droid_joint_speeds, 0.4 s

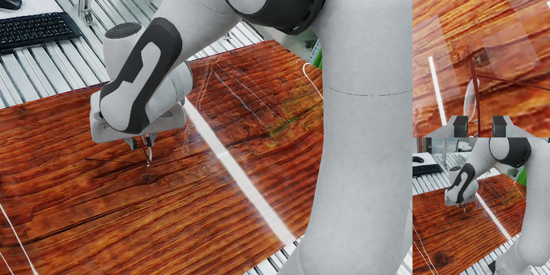R joints 15 29 -10 -133 -10 149 -98, 467 21 46, -18 -19 -97, 34 91 -24, 22. Camera -91 461 789, 48 -55 -69, -56 -79 24

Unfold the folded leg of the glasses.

[-0.01, 0.00, 0.01, 0.00, 0.00, 0.00, 0.00, 0.78]
